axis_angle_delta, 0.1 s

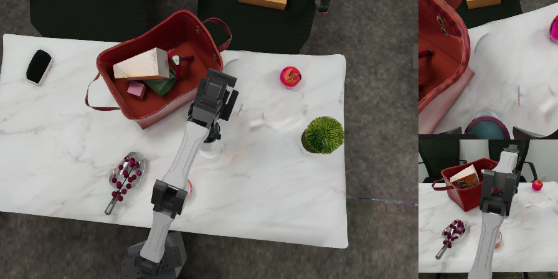R 448 -337 112, 42 -32 -85, -60 -80 1, 74. Camera 109 -229 1534, 16 -4 -99, -25 -97 0

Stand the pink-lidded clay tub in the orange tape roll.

position: 0.3 -0.1 -0.1; rotation: -0.09 -0.98 0.16 0.9
